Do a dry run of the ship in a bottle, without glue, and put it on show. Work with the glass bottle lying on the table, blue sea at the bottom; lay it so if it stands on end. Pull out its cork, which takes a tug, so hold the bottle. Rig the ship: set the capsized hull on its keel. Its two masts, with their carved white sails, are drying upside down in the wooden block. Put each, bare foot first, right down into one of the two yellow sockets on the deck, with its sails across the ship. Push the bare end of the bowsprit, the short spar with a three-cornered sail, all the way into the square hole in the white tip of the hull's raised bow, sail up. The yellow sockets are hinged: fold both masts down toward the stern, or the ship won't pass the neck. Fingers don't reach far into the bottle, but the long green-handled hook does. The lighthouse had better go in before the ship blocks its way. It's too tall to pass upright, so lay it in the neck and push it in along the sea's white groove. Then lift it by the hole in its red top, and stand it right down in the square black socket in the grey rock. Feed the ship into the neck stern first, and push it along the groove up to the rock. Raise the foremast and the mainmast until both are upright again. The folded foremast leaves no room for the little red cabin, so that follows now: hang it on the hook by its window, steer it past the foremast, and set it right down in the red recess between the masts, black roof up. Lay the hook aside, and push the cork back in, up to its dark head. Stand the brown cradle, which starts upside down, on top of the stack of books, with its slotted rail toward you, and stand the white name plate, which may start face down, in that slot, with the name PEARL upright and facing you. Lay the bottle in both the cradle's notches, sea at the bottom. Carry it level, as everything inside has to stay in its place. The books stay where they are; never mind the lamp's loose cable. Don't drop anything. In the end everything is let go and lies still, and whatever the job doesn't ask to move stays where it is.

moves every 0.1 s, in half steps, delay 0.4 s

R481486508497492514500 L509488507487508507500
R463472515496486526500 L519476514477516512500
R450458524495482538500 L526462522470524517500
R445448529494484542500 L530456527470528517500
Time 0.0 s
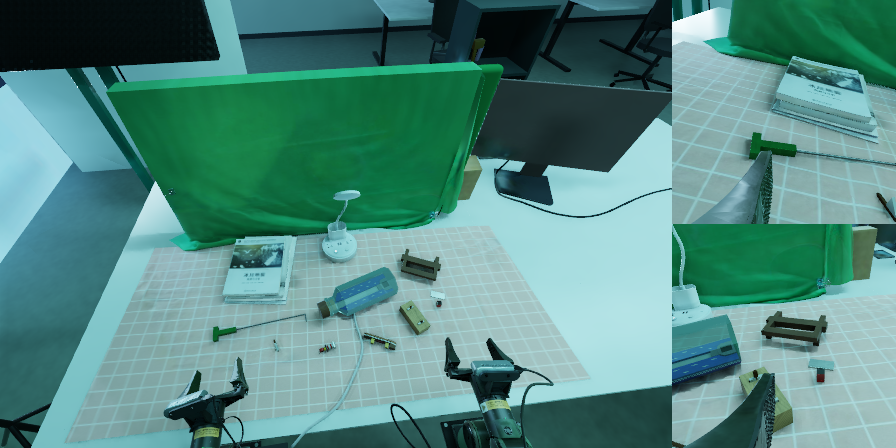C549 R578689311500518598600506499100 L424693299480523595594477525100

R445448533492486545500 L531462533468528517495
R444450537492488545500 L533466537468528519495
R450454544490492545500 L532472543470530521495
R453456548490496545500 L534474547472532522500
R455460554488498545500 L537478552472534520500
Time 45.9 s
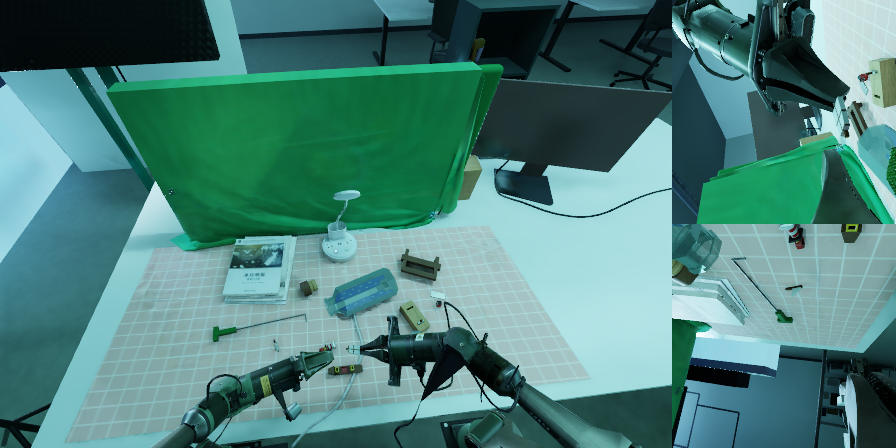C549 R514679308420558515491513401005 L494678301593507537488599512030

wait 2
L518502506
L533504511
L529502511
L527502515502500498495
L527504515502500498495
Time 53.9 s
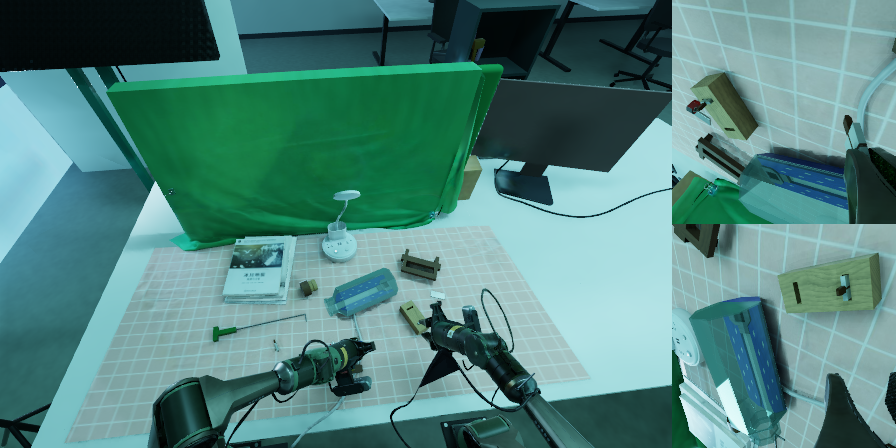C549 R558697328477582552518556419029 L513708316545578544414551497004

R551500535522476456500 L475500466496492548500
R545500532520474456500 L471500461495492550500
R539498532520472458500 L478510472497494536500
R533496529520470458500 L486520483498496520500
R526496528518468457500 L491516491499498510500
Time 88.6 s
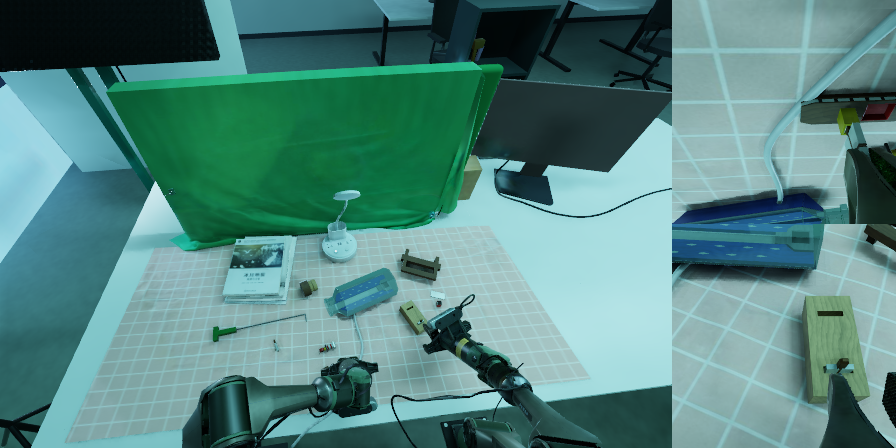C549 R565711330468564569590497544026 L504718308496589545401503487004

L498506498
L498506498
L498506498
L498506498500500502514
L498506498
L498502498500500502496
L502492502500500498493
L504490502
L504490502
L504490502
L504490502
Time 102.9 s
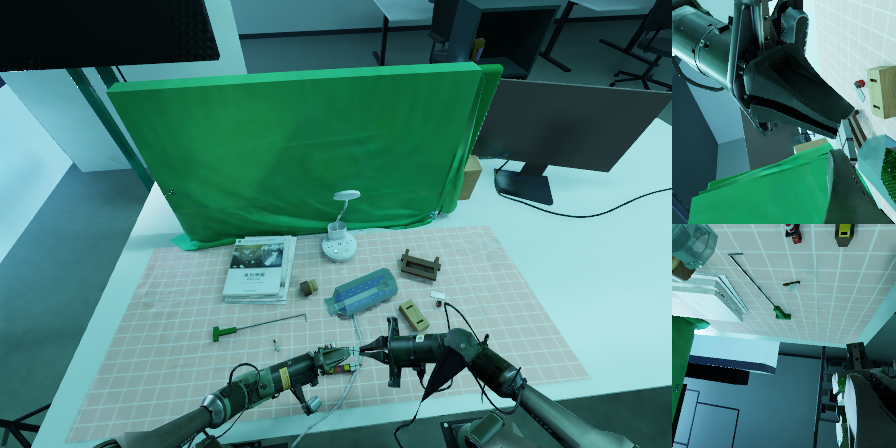C549 R514678307420558515491513401006 L503680303593511536484598511023

L503496508502498502495
L504496504
L504496504
L502496504
L502498504
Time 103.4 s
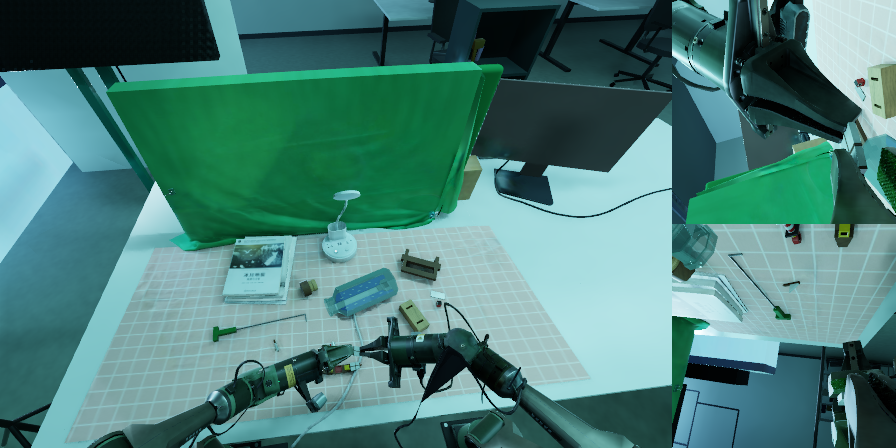C549 R514678307420558515491513401006 L505680305592512537483598511018

hold
hold
hold
hold
hold
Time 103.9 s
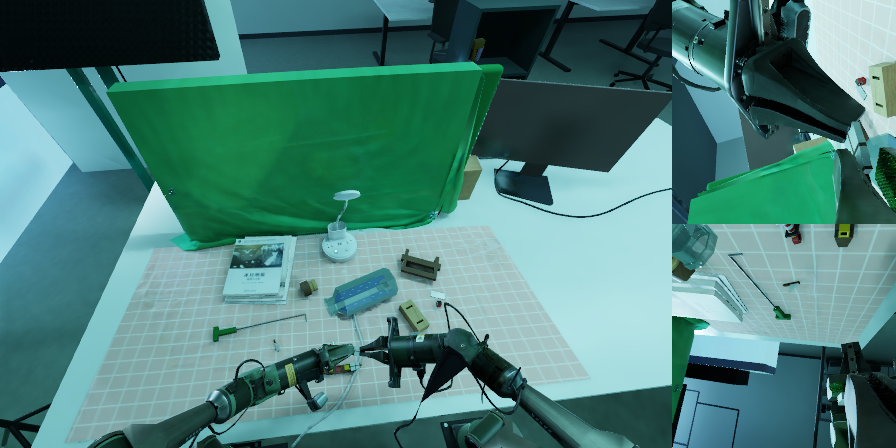C549 R514679307420558515491513401006 L506680305592512537482598512016

hold
L500500500500500500495
L500500500500500500495
L500500500500500500494
L500500500500500500495
L500500500500500500495
L500500500500500500495
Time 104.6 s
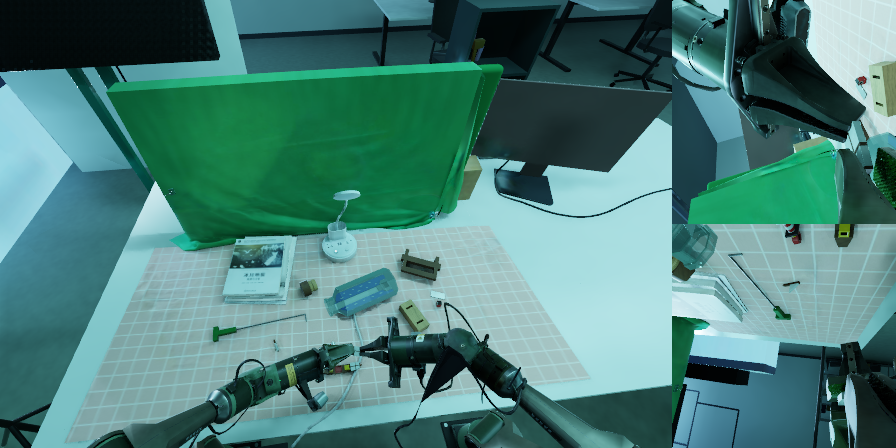C549 R514679307420558515491513401006 L506680305592512537482598512013

hold
hold
hold
L500500500500500500506
hold
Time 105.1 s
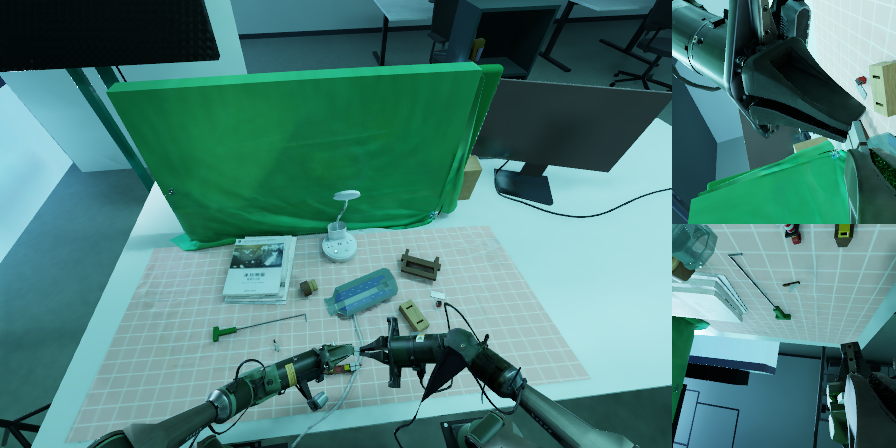C549 R514679307420558515491513401006 L506680305592512537482598512003

hold
hold
hold
hold
hold
R500500500500500500514
R500500500500500500508
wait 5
R500500500500500500515
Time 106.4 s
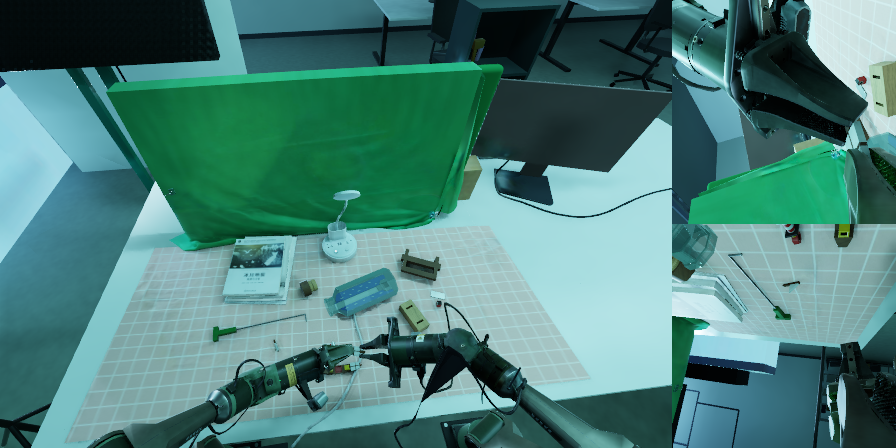C549 R514679307420558515491513401014 L506680305592512537482598512004

R500500500500500500515
R500500500500500500508
hold
hold
hold
R522486498
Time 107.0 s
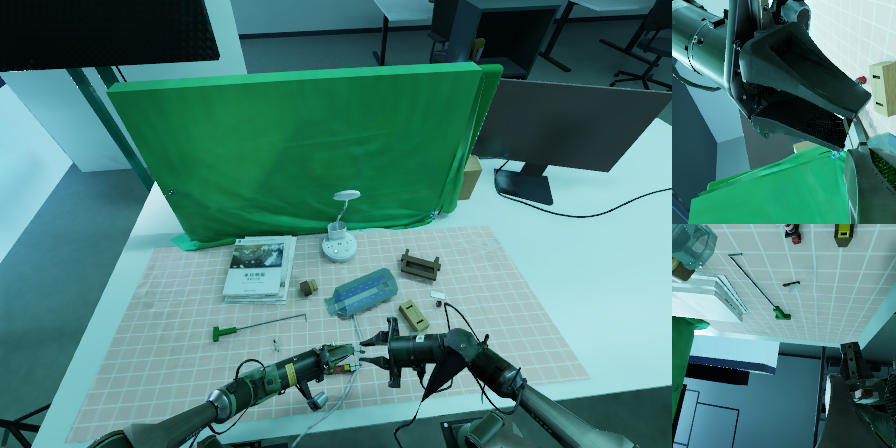C549 R514679307420558515491513401028 L506680305592512537482598512004

R545474496
R556476497509494493500 L505524512497496516500
R556486499519488486500 L512546525495492530500
R544504502528482478500 L511562531494490542500
R532516507534478475500 L509568531494488546500
R527522511539476473500 L504566526494488548500
R527522515539474473500 L500564524494488548500
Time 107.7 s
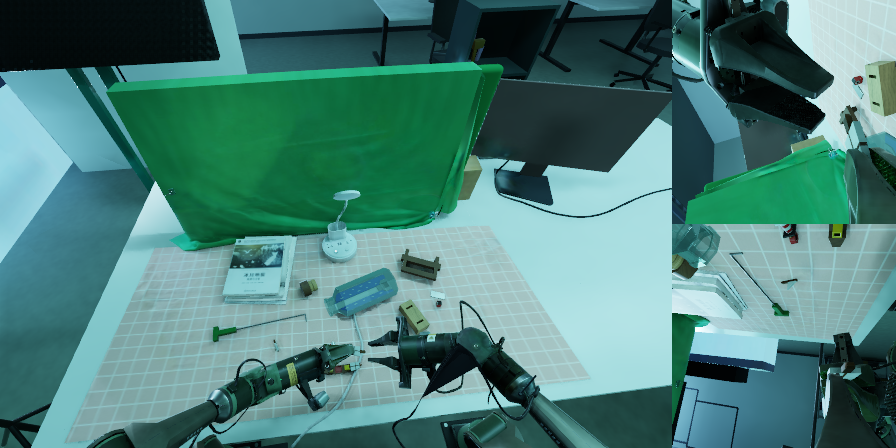C549 R520675305419558514493514401028 L506681306591516538478597511004

R527522516539474473500 L494560520494490548500
R527520516539472473500 L490558517493490550500
R526520518539472473500 L485554513495490550500
R526520518537472473500 L481552508495492550500
R528520519537472473500 L478546504495492550500
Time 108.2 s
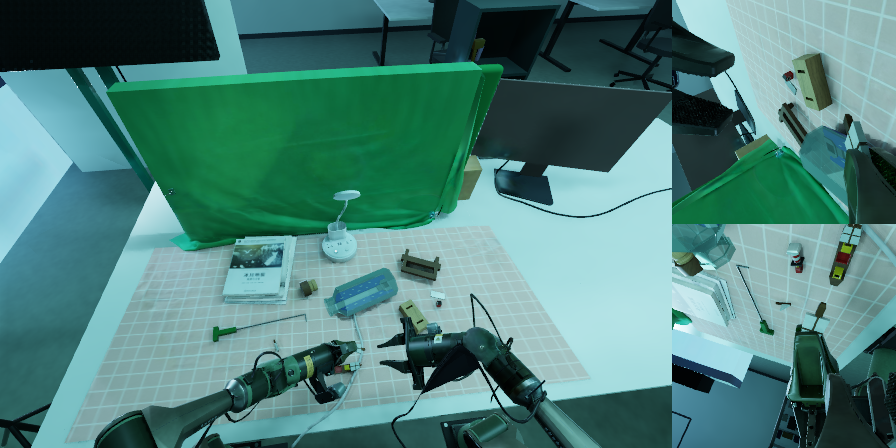C549 R525678305427566514512533406028 L508694312578546543448585504004

R528520519535470471500 L474542500495492550500
R528518521535470471500 L470536495495492550500
R528518523535470471500 L468532493495492550500
R528518523535468473500 L465524489495492550500
R528516525535468473500 L461520486495492550500
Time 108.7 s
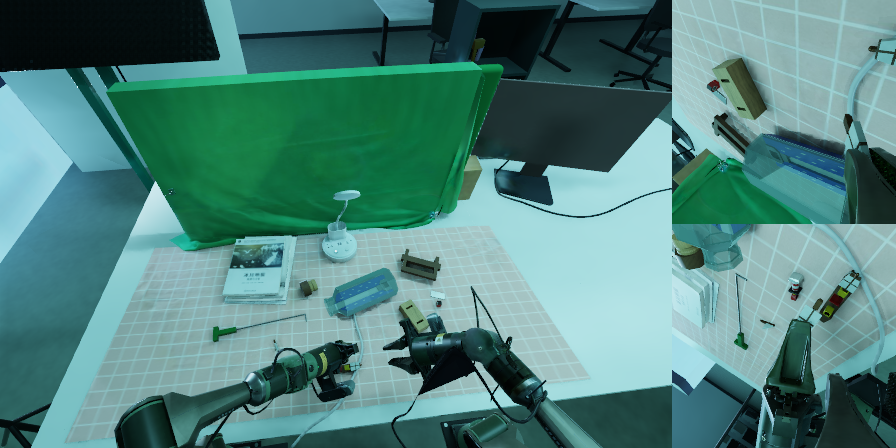C549 R529682305435574517536549421028 L505704314555570545423563496004

R528514527535468473500 L457514482495494550500
R529512529535468471500 L456508478495494552500
R529510531535468471500 L456504474495494552500
R529510531535466471500 L454502472497494552500
R529508531533466471500 L464514481499496536500
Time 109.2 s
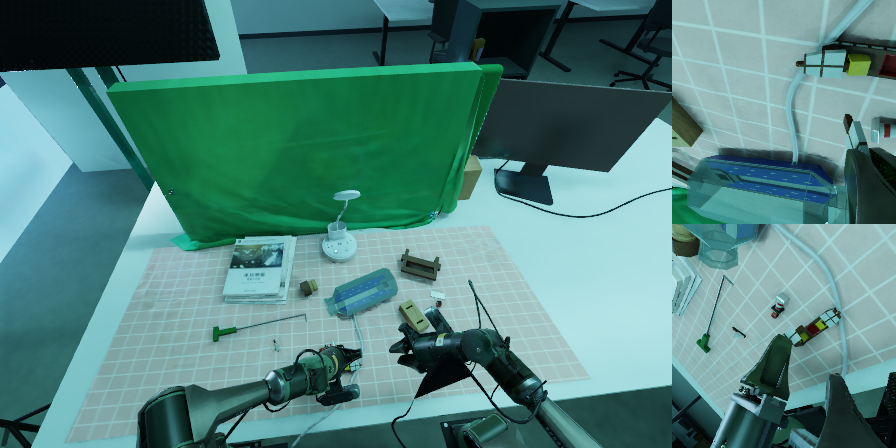C549 R533685305444581519560555442028 L500709312526586545407534489004

R529508531533466471500 L475524490500498522500
R529506533531466471500 L486520497501498510500
R529504533531466471500 L490512499501500506500
R529502533531464471500 L490506501501502506500
R527502533529464471500 L490504501501502506500
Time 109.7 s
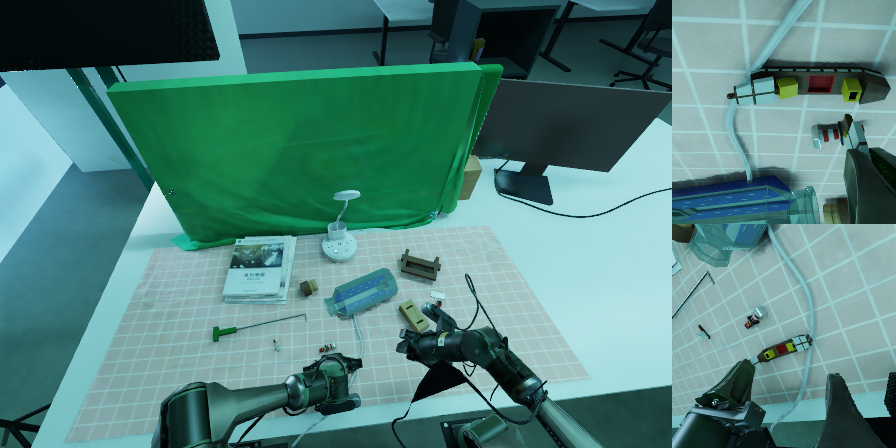C549 R539688307454585524579552468028 L494711307498590543401505485004

R527502533529464471500 L490504501501502506500
R527500535529464469500 L490504501501502506500
R529498535529464469500 L490502501
R527498535527464468500 L492502499
R525496534525466470500 L494502499
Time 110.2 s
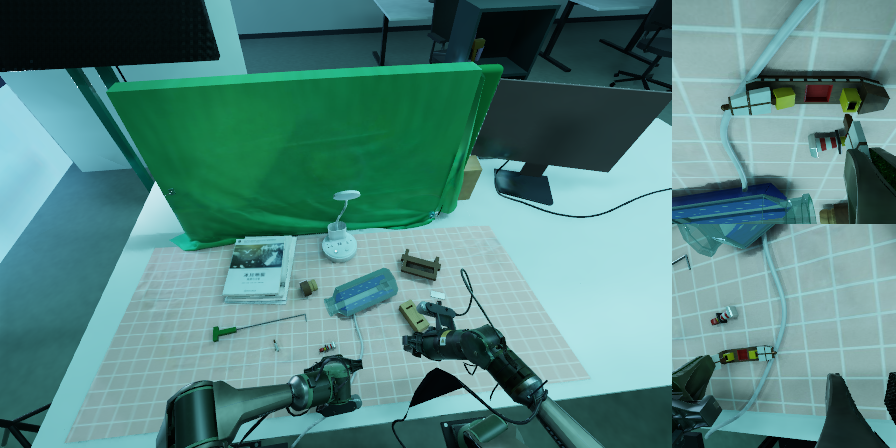C549 R544690309463589528592539497028 L494713307496591542401504483004

R521496532522470474500
R519494530520474478500
R517494530518474480500
R515492530518476480500
R515492530518476480500
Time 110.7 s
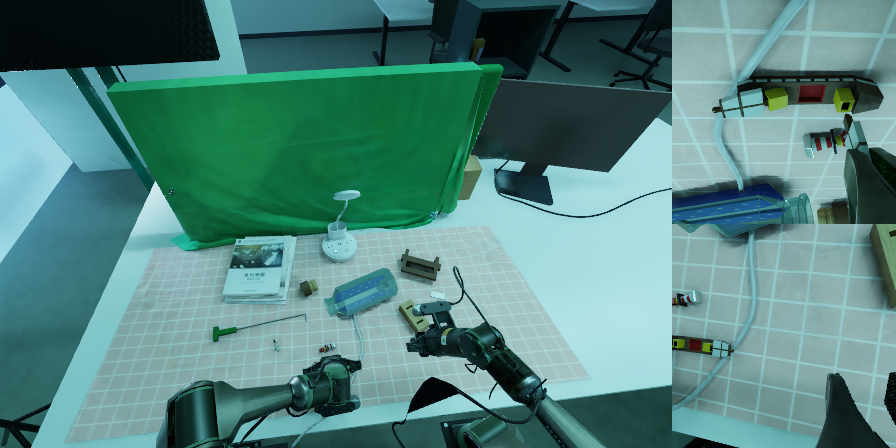C549 R549691312473590534595520523028 L492713307495590543401502484004

R514492527516482483500
R508494523511488489500
R502494518509494495500
R500494518508496497500
R500494518506496497500
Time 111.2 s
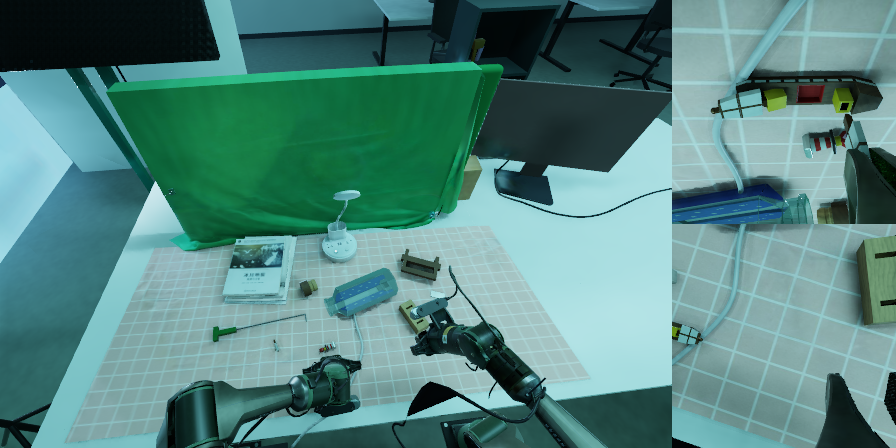C549 R553692314479591537592506539028 L492713307494590543401501484004

R500494518506496497500
R501494514506498499500
R501496508
R502498504
hold
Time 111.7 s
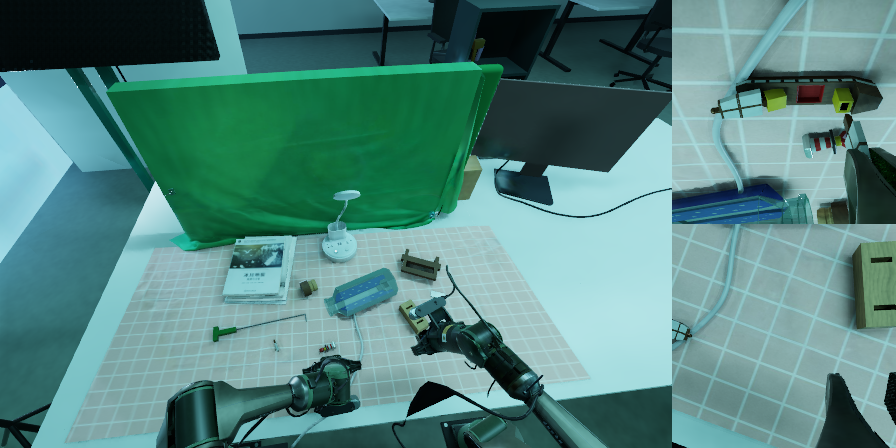C549 R554692315481591537591502542028 L492713307494590543401501484004

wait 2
L498502500
L498504502
L498506502500498498500
L500506502
L502504502
L506502503
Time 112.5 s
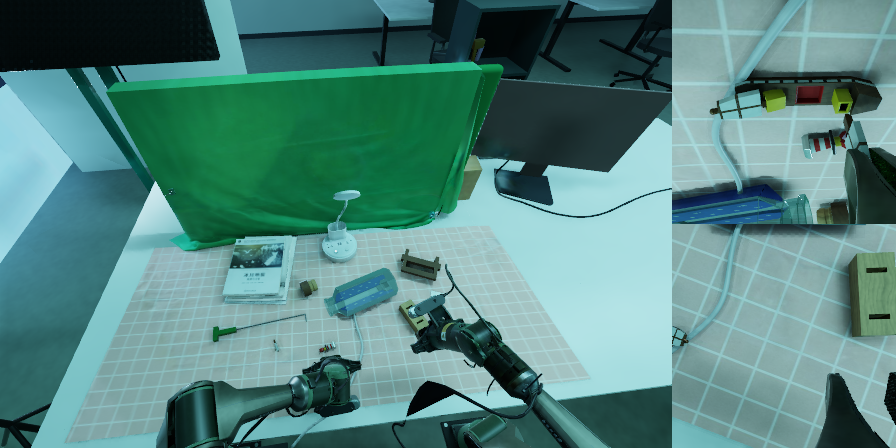C549 R554692316481590539590501543028 L492713307494590543401501484004

L506504503
L506508503
L506510503
L504512500
L502514500
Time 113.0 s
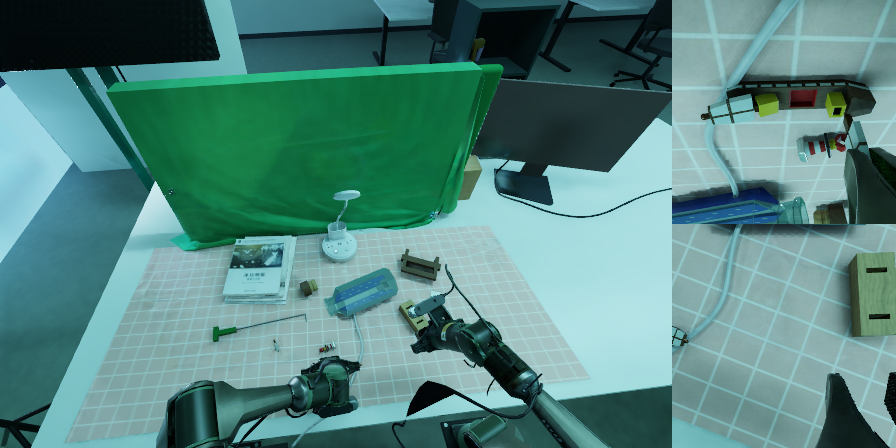C549 R554692316481590539590501543028 L491714307493590543401500484004

L502518500
L502522498
L502526496
L500526496
L501526494
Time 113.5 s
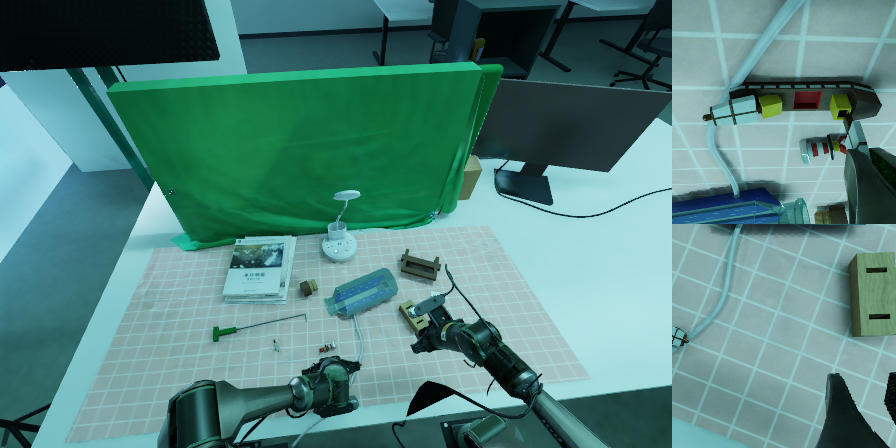C549 R554692316481590539590501543028 L492715307494590544401501484004

L500512496
L500506498
L498506498
L498506498
L498506498
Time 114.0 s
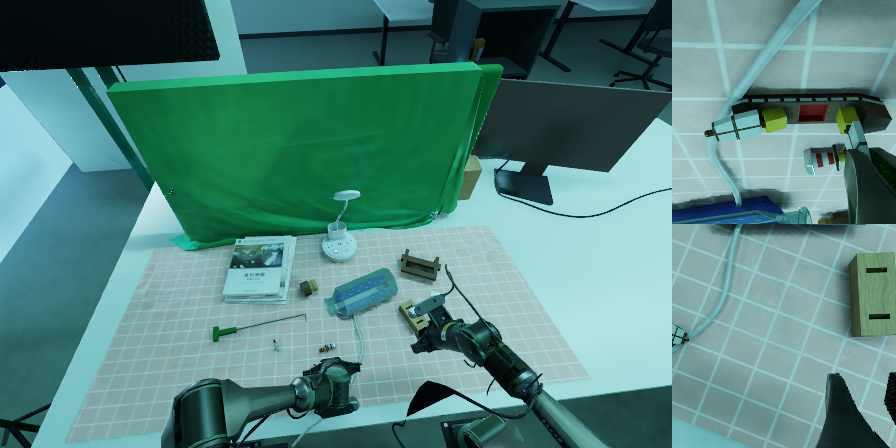C549 R554692316481590539590501543028 L492717307495590543401502484004

L498506498
L498506498
L498506498
L498504498
L498504498
L498504498
L498504498498502500514
L498504498
L500500500498500500496
L508488505502500498493
L508486505
L508486505
L506488503
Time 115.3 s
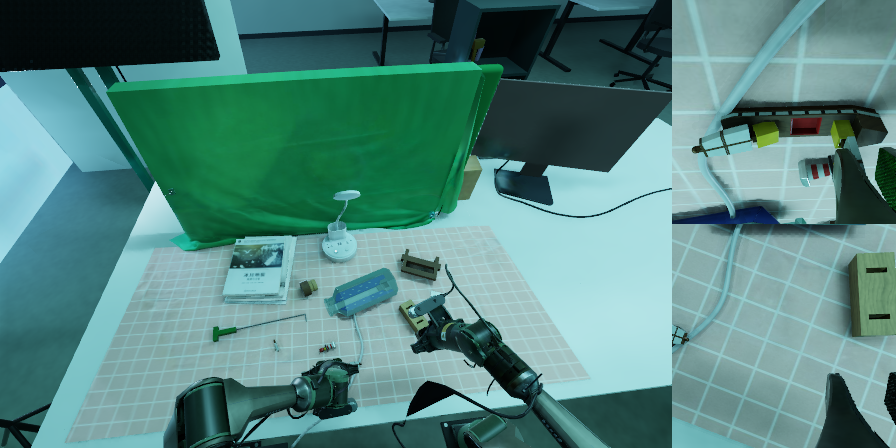C549 R554692316481590539590501543028 L491720306494590542401501484012

L504490502
L502494500
L502494500500500498507
L500496500500500498507
hold
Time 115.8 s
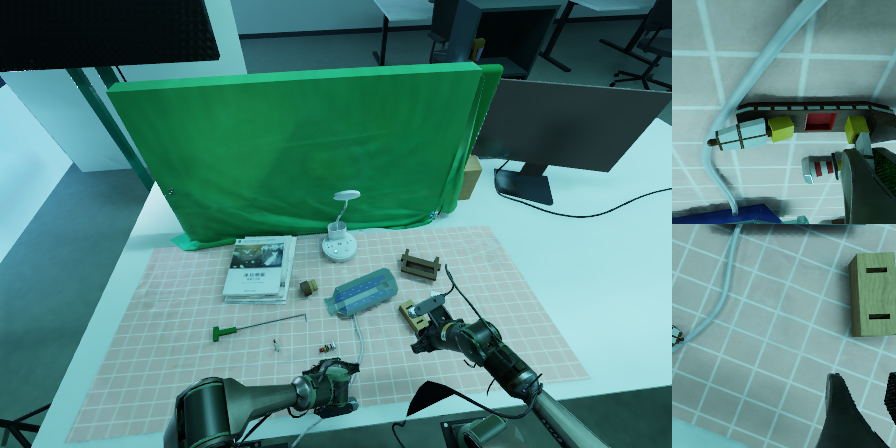C549 R554692316481590539590501543028 L492719307494590542401501484008

hold
hold
hold
L500500500500500500514
L500502500500500500514
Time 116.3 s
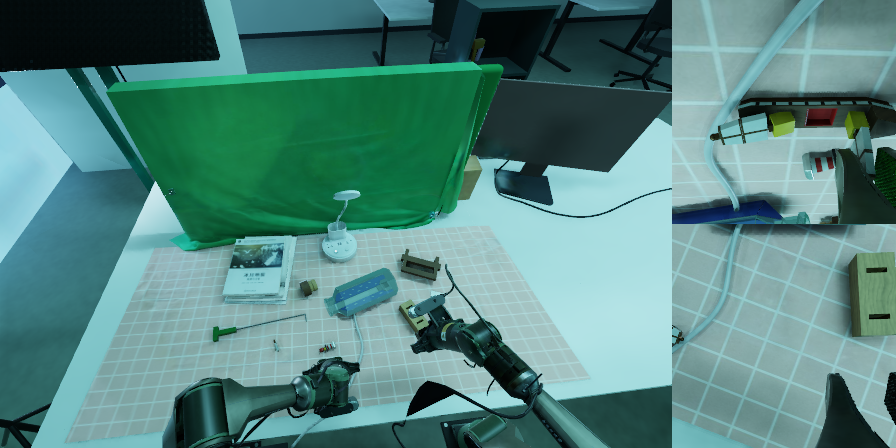C549 R554692316481590539590501543028 L492718307495590543401502484014

L500502500500500500507
hold
hold
hold
L510498499
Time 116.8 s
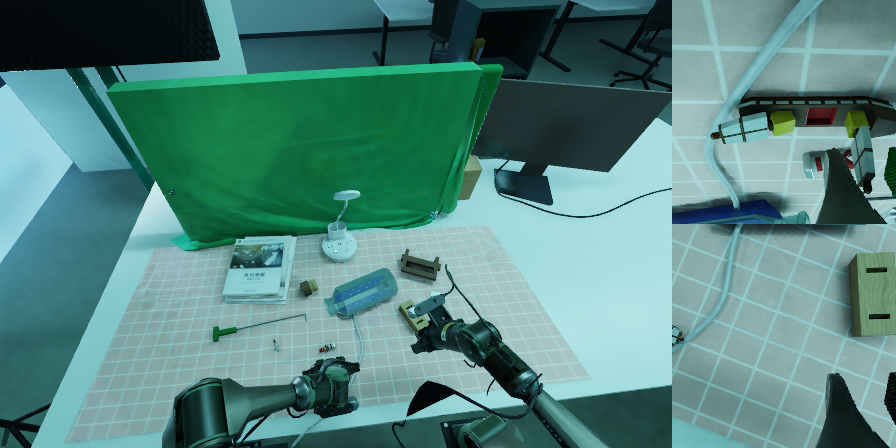C549 R554692316481590539590501543028 L492718307495590543401502484027

L520494498498502500500
L530492499
L530494501
L528502501
L528508501
L528514501
L526518502
L524522502
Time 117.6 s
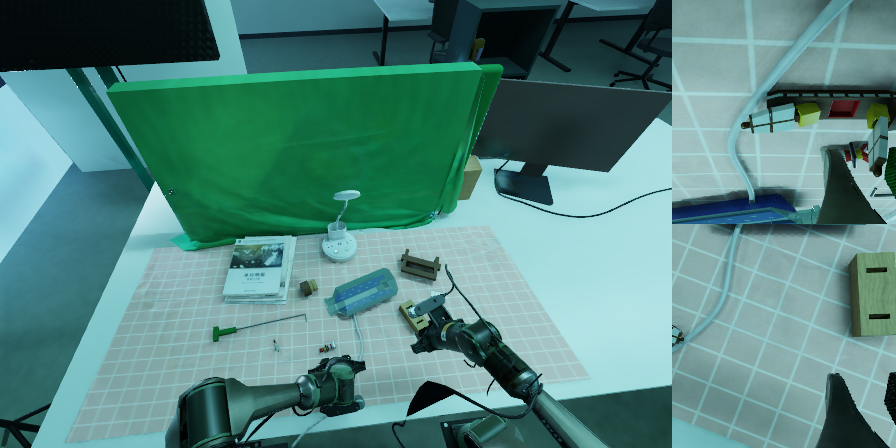C549 R554692316481590539590501543028 L496716307497590543401504484027

L522524502
L520528500
L518530500
L516522501
L514512503
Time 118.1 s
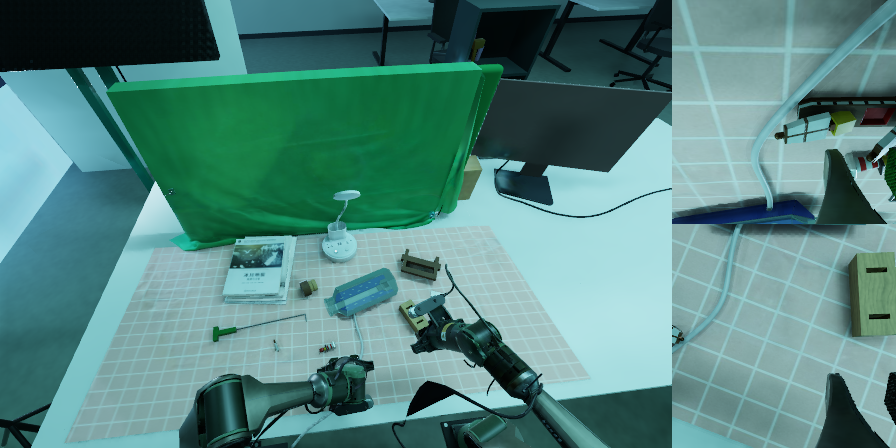C549 R554692316481590539590501543028 L501719308496591542401502485027

L510486497
L509464491
L509446487
L505434486
L501452490
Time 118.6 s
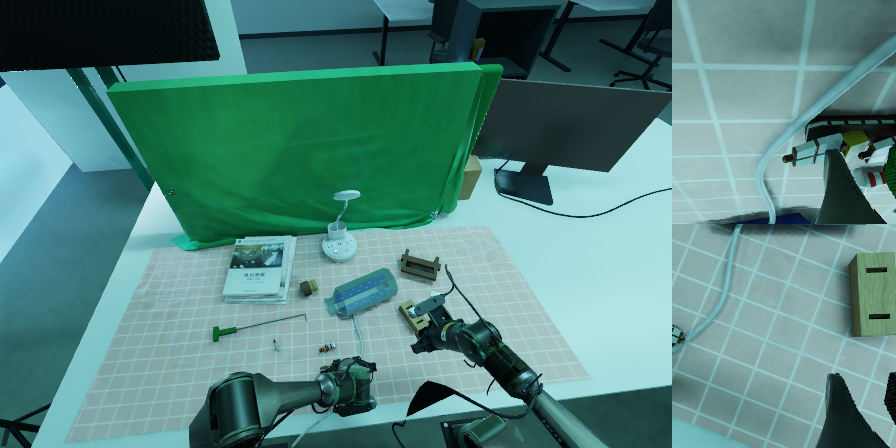C549 R554692316481590539590501543028 L503722308494591542401501484027

L499474494
L498492498
L500496498
L500496498
L500496498
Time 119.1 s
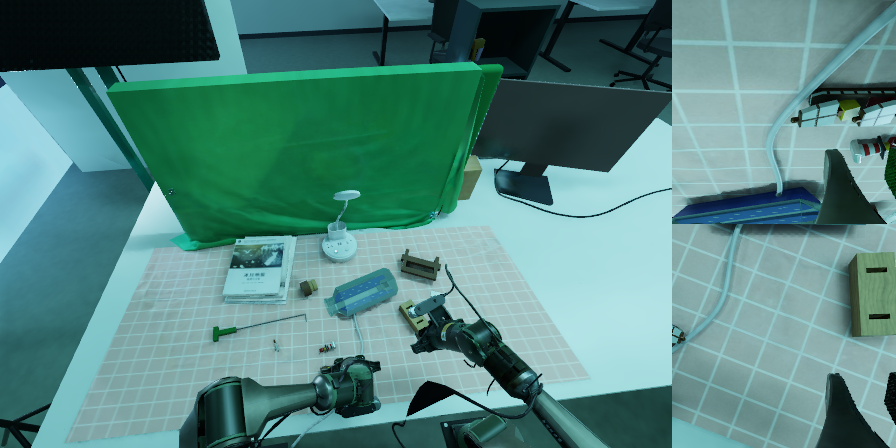C549 R554692316481590539590501543028 L504713306496591542401502484027

hold
hold
hold
hold
hold
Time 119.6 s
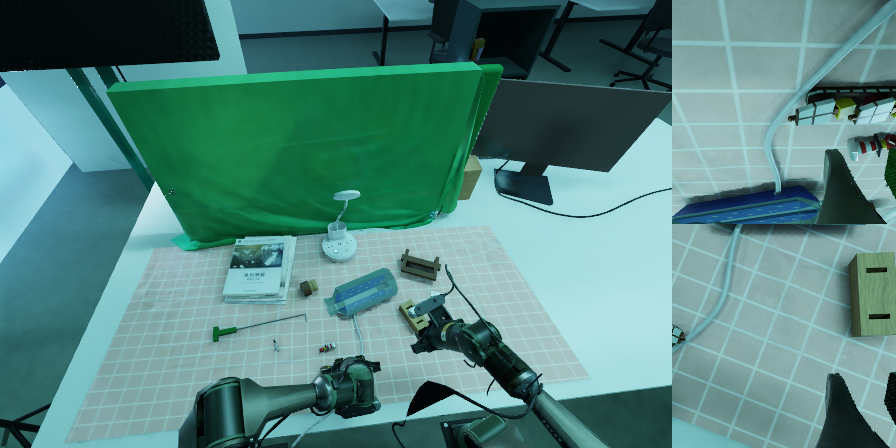C549 R554692316481590539590501543028 L504713306495591542401502484027

L491502507501484494500
L483504514501468486500
L476504520502456482500
L470508521502452480500
L470510517500452480500
L470512515500452480500
L472512516500452478500
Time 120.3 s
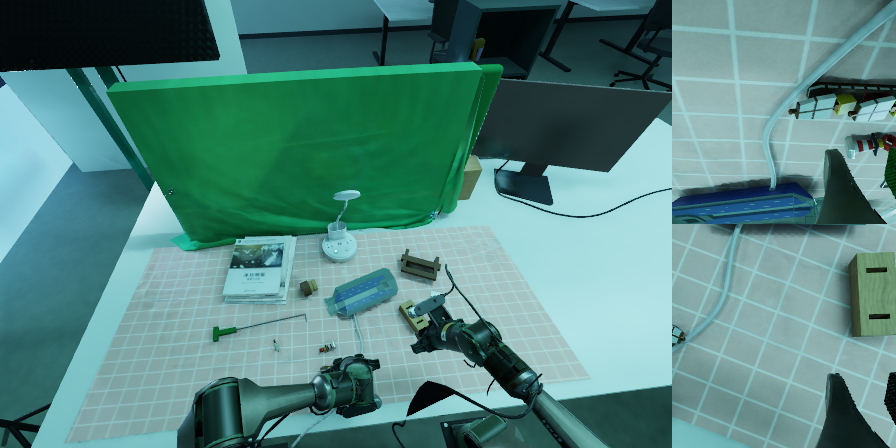C549 R554692316481590539590501543028 L504712307495590543403506477027

L474512516502452478500
L475512514502452478500
L475512514502452480500
L473512514502452480500
L473510514502452480500
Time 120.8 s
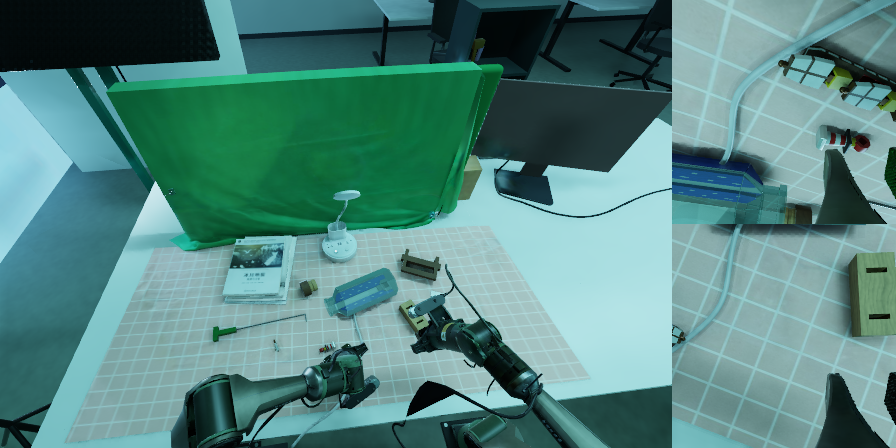C549 R554692316481590539590501543028 L498712310492591542417517447027

L473510514502452478500
L473510512502452478500
L473512512502452478500
L473512512502452480500
L473512510502452480500
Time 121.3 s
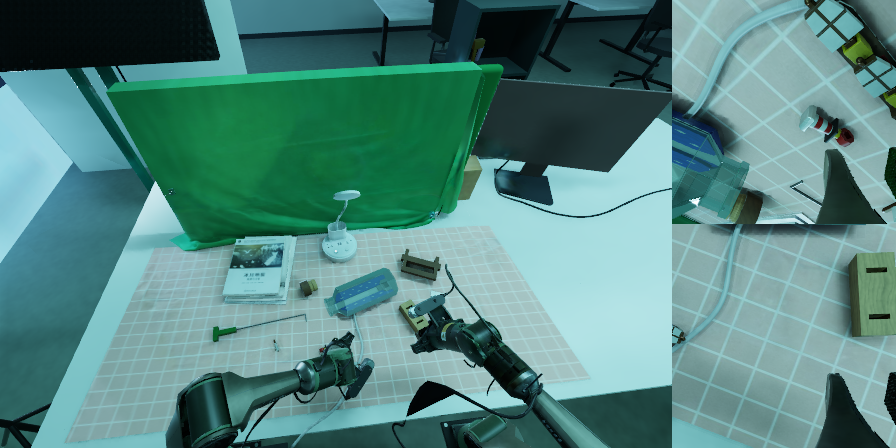C549 R554692316481590539590501543028 L493713313490591541441528424027

L473512510502452480500
L473512510502452480500
L473510510502450478500
L473510510504450478500
L473510508504450480500
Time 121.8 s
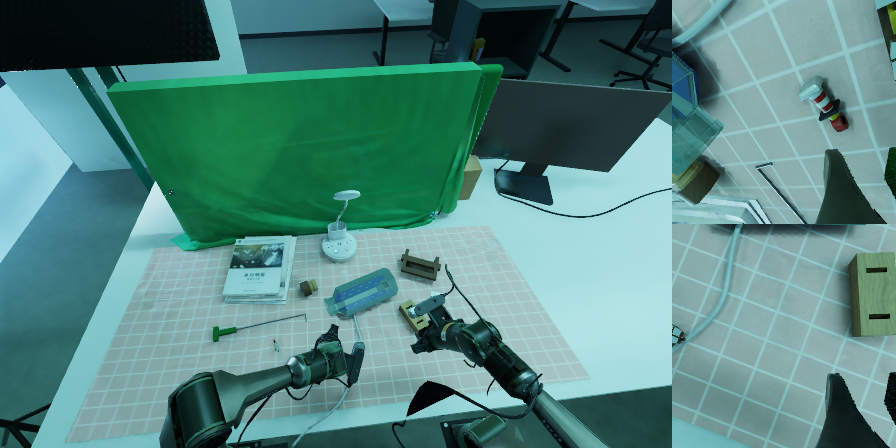C549 R554692316481590539590501543028 L487713315488591540472535411027

L473512508504452480500
L473512508504452480500
L473512506504452480500
L473512506504450480500
L473510506504450480500
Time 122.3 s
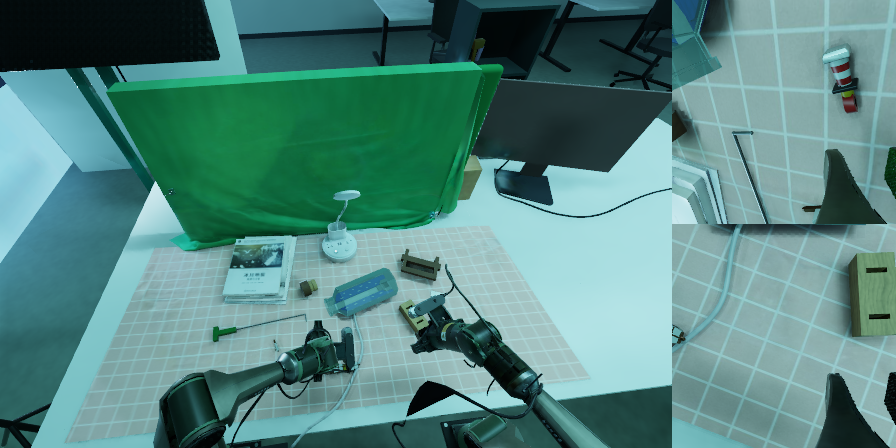C549 R554692316481590539590501543028 L482714317487591538507539408027

L473510506504450480500
L473510506504452480500
L474512504504452480500
L474512504504450480500
L474512504504450480500
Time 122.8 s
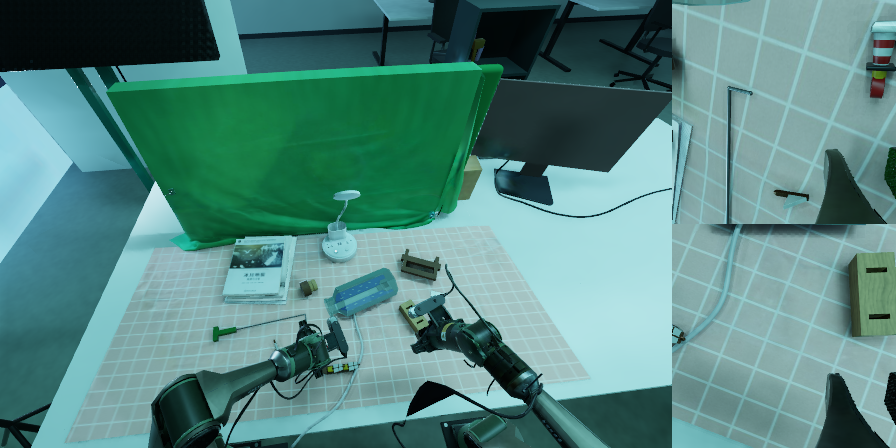C549 R554692316481590539590501543028 L477714318485592536540539417027

L474512504504450480500
L474510502504450482500
L474510500506450482500
L474510500506450482500
L472512501506450480500
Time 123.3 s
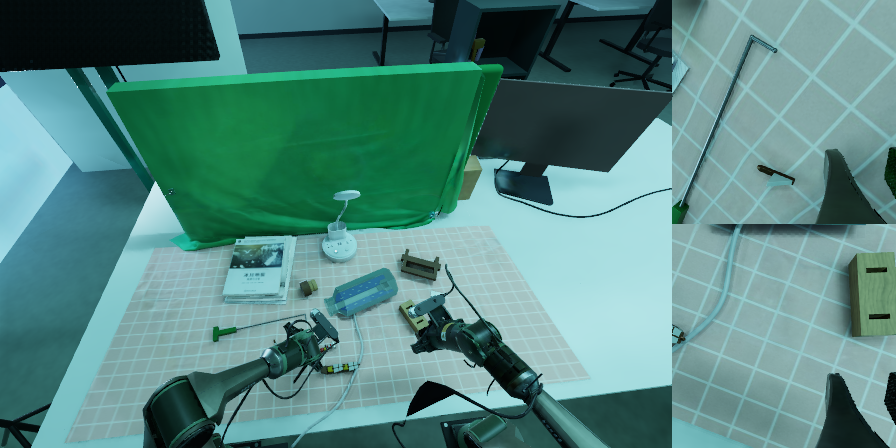C549 R554692316481590539590501543028 L472715319484593534568536436027

L474512502506452480500
L474512500506452482500
L474510500506450482500
L474510498504450482500
L476510498506450482500
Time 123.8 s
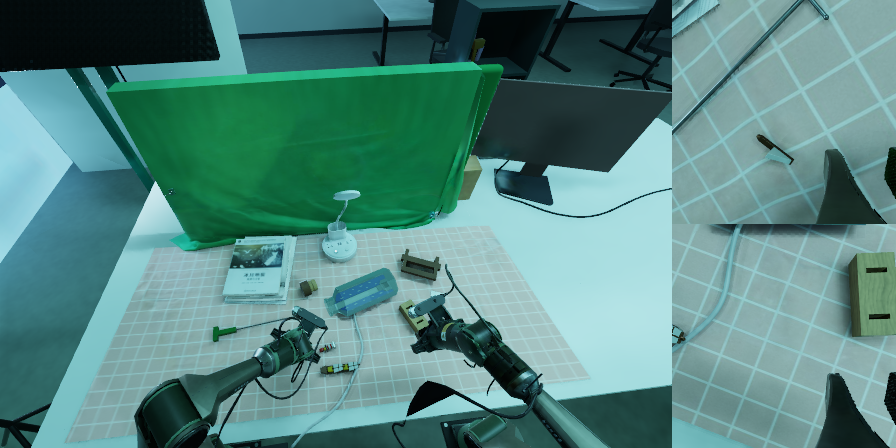C549 R554692316481590539590501543028 L467716320482593532589529464027

L474512498506450482500
L474512498506450482500
L474512498506450482500
L476512498506452482500
L484510497503466486500
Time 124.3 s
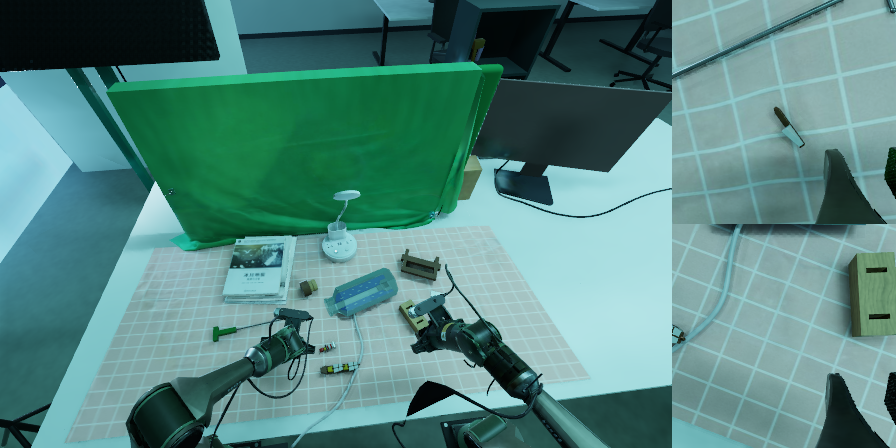C549 R554692316481590539590501543028 L462716319482594529598520496027

L486510497503468488500
L484510497505468488500
L484510497505468488500
L482510496505466488500
L482510496505466488500
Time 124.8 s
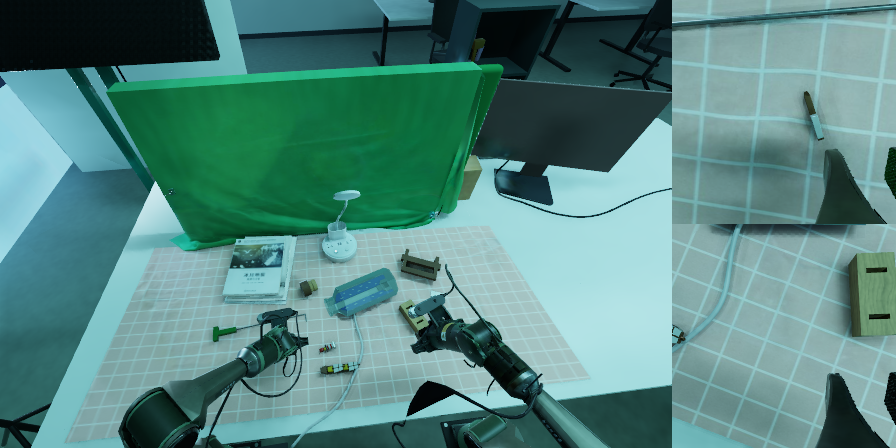C549 R554692316481590539590501543028 L458717319482595527596511525027

L484510497503468488500
L488508497503478492500
L494508499503488494500
L496508498500494496500
L498508498
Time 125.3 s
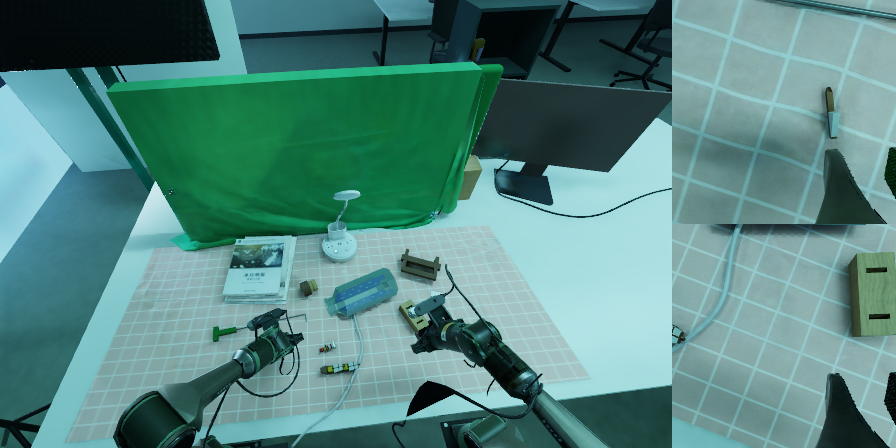C549 R554692316481590539590501543028 L455717319482595526589504546027

L498508498
L498506500
L498506500
L500504500
hold
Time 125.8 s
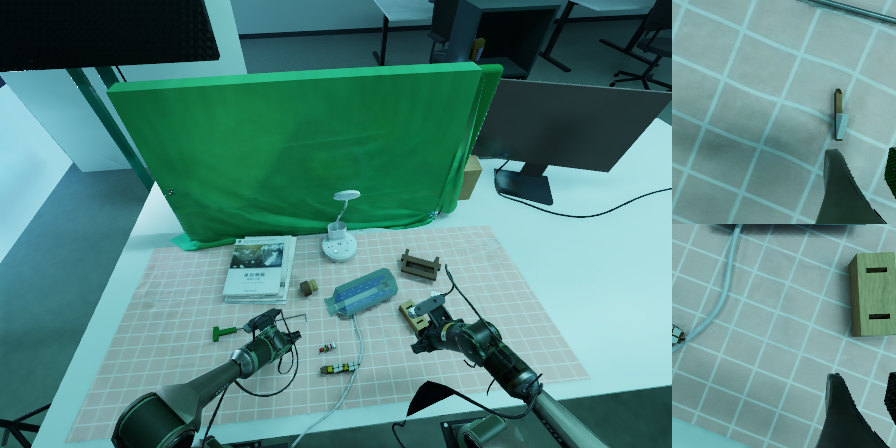C549 R554692316481590539590501543028 L454718319482595525586502551027

hold
hold
L498514504
L495528508
L493538509500500502495
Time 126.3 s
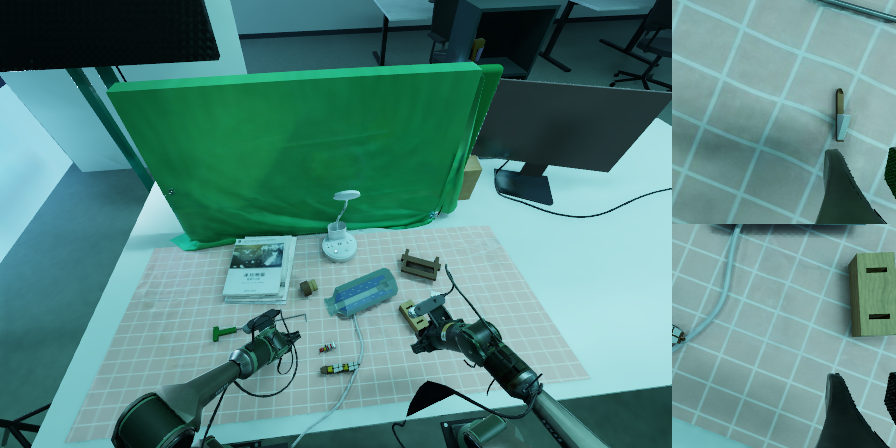C549 R554692316481590539590501543028 L454718319483595526585501552027

L493542511500502504495
L493542513500502504494
L493542515
L495530510500504502495
L497516506
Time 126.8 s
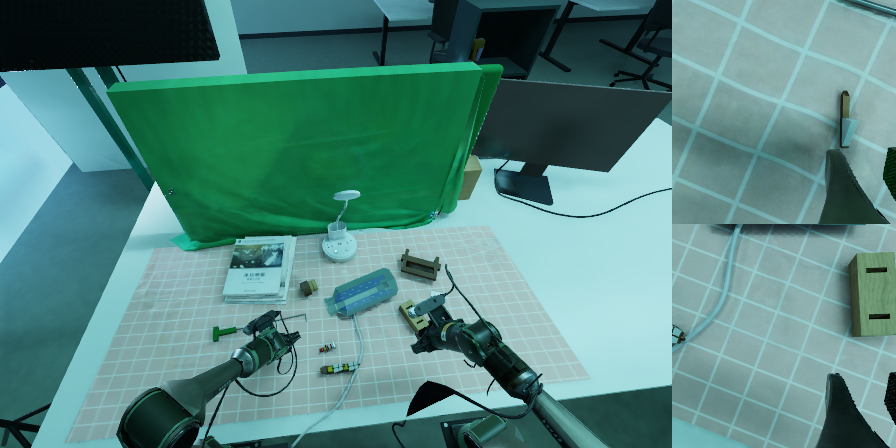C549 R554692316481590539590501543028 L453722320484595525585500553025

L498508502
L498504502
L496504500
L496504500
L498504500498502504495
